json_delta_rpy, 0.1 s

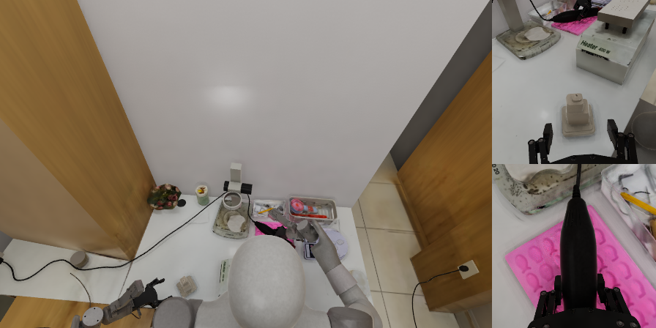R 466 -64 36, 28 51 -81, 88 -48 0, 44. L 139 380 133, 57 -68 -46, -77 -64 0, 70. Camera -102 51 1223, 66 4 -75, 9 -100 2

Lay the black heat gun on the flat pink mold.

{"right": {"grip": 0.00}, "left": {"grip": 1.00}}
